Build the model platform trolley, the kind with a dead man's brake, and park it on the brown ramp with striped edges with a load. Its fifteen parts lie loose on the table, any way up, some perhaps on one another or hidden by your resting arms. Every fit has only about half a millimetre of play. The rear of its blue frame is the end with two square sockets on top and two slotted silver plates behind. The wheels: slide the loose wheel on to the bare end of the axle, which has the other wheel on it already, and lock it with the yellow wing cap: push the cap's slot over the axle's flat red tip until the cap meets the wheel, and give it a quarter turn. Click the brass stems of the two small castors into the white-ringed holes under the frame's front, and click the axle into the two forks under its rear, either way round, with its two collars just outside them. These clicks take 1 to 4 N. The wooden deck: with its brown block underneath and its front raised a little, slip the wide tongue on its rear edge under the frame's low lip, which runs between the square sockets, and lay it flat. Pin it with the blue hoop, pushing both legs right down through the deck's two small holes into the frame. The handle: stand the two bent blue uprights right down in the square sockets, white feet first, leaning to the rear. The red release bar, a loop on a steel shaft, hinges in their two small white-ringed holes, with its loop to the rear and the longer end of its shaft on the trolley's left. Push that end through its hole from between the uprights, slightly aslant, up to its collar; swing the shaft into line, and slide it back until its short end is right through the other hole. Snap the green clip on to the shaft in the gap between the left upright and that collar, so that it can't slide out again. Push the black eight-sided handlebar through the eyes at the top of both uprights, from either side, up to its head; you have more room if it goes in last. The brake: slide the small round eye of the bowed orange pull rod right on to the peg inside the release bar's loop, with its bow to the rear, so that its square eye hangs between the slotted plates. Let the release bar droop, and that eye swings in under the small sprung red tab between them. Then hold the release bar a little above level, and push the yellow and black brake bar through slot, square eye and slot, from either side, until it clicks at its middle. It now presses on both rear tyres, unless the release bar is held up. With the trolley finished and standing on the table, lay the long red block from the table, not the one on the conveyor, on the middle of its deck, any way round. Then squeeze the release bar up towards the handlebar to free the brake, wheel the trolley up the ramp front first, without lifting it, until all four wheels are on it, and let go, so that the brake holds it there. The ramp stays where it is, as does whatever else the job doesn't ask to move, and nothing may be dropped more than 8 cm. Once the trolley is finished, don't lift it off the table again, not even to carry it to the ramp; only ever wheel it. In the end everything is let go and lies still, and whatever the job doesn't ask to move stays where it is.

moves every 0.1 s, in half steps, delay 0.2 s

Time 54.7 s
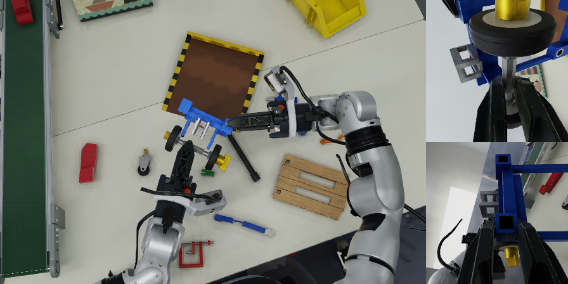C570 R504687322400506495504594534018e563677291 L490693318526504597483598501010e448698243

L502498513
L502496513
R497500497 L502494513
R498500495 L504494512
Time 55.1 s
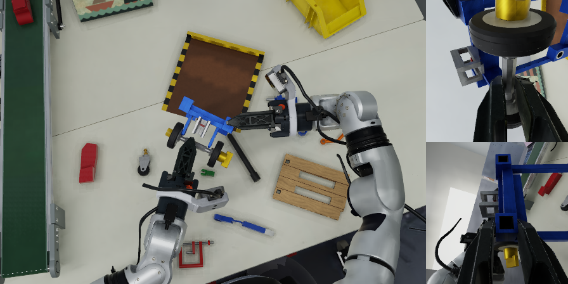C570 R504687322400506496504594535018e563676291 L490693319525505597483599500010e449698244

R498500495 L504494512
R498500493 L504492514
R496500492 L505490515
R496500494 L505492510
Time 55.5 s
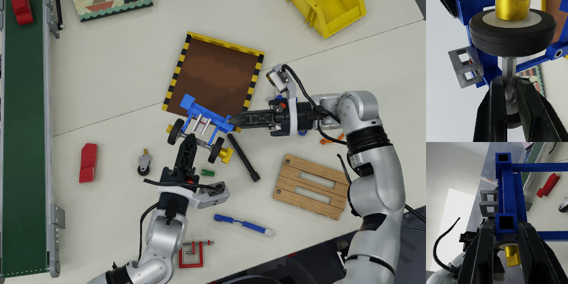C570 R504687323400507497505593535018e563676291 L490693321524505597483598499010e450698246

R496500494 L502492505
R496500494 L503492503
R496500494 L503492503
R496500494 L503494503
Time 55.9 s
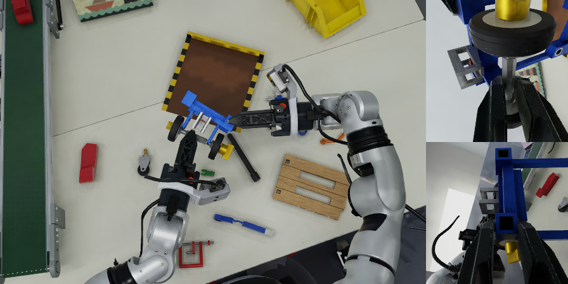C570 R504687323400507497505593535018e563676290 L490693322524505597483599499010e450698247

R496498494 L503492503
R496498494 L503492503
R496498494 L504492501
R496498494 L499496497
R496498494 L496498492
R496496494 L498500489
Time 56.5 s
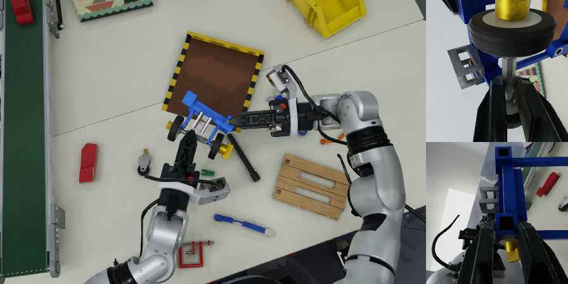C570 R504687323400507496505594535018e563676291 L490693322524506597483599498010e450698247

R496496499 L496502488500500500491
R499496502 L496502492
R501496504 L499500497499508502491
R501496504 L500502500499516504491
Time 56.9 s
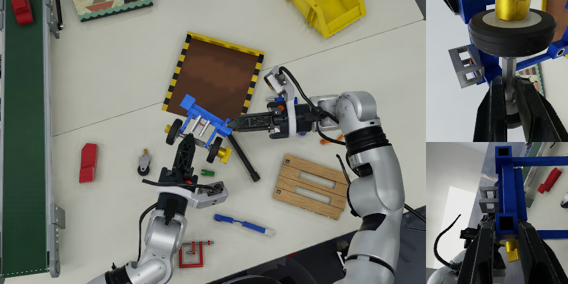C570 R504688321400507494505594533018e563677291 L490693320524505597483599499010e449698245

R501498504 L501502503498522506491
R501498504 L501502504498522506491
R501496503 L501500504499514504491
L501500503498508499491
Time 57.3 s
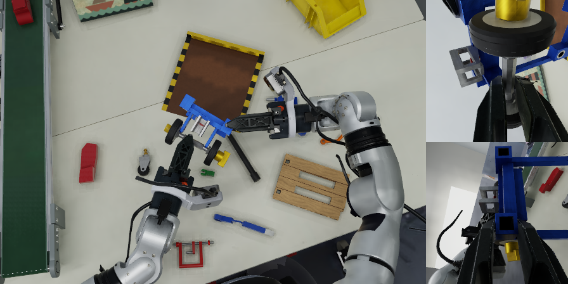C570 R504688322400507495504594534018e562677291 L489693320534506594480598501010e446696243

hold
hold
hold
hold
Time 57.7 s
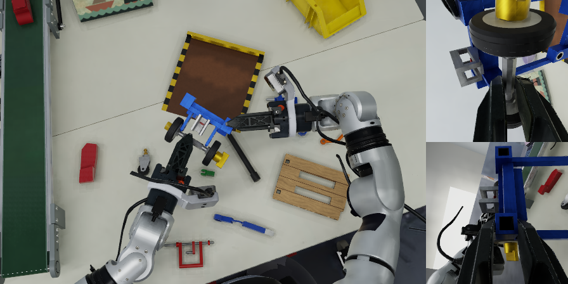C570 R504688322400507495505594534018e563677291 L489693320537506593480598502010e445694243

hold
L495500502500496500491
L497500503
hold
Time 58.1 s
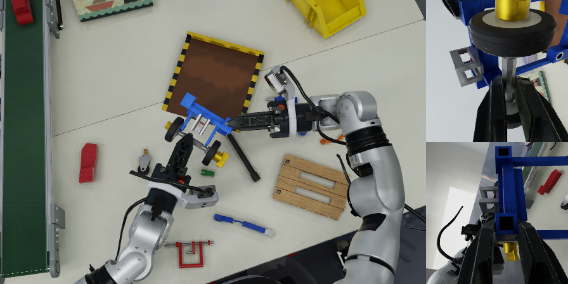C570 R504687322400507495505594534018e563677291 L489693321537506593480598502010e445694243

L501500504
L502500507
L505498510
L505498510
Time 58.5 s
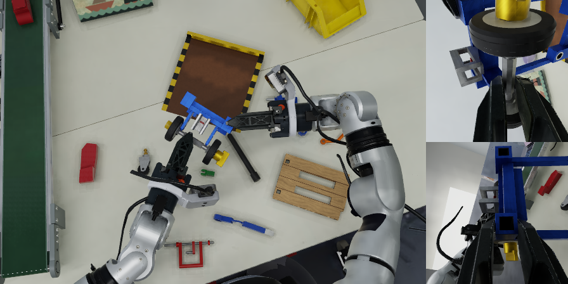C570 R504687322400507496505594535018e563676291 L490693321536506593480598501010e446694244

L507498511
R497502497 L509498510
R499502497 L509498510
R497502497 L510498508
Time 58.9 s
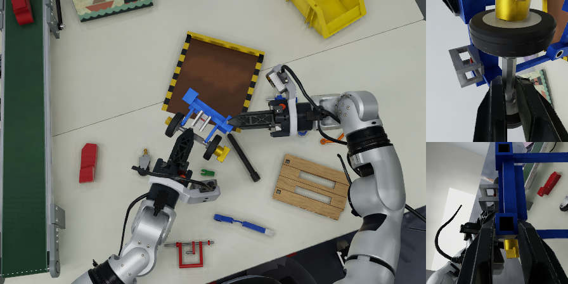C570 R504687322400507496505594535018e563676290 L490692323535506594480598501010e446694245

R497502497 L509498505
R497502497 L508500503
R498502495 L508500501
R496502494 L506500500
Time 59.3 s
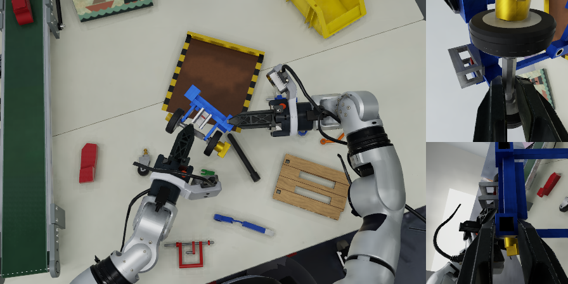C570 R504687323400506497505594535018e563676290 L490692324534506594480598501010e447694246

R496502494 L506500500
R496502494 L507500498
R496502494 L507500498
R496502494 L507500498
R496502494 L502500501500518506491
R496502494 L499500502500532511491
R496502494 L502498501499530508491
R497500497 L504500499500516500491
